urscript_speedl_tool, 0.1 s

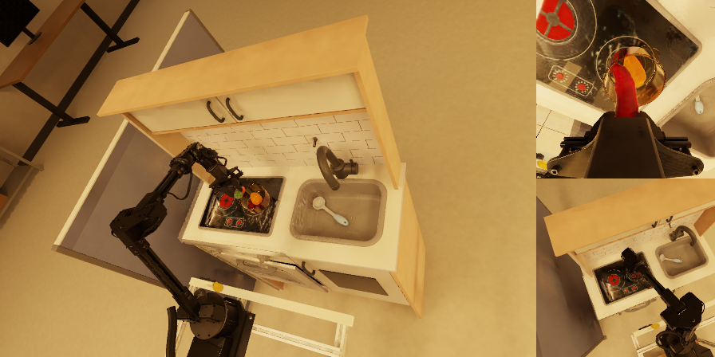R -426 632 468, 16 96 -25, 94 -7 33, 20. Camera 744, -38 74 55, 89 46 0

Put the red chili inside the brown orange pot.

speedl(in_tool([0.003, 0.077, 0.045, -0.03, -0.46, -0.11]), a=5)
rq_move(207)
